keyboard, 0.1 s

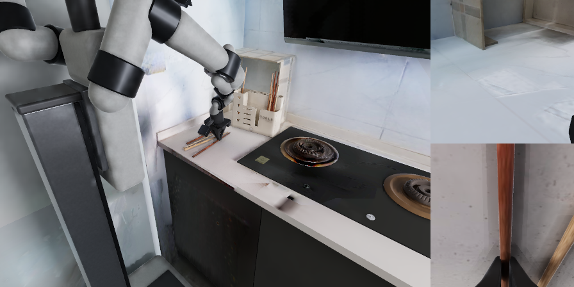R 15 544 1008, 10 99 12, -79 1 61, 5. L -114 55 1042, 54 61 58, -43 79 -43, 89. Camera 557, 0 49 87, 100 1 0

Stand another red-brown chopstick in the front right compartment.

R> r4 w1 x5
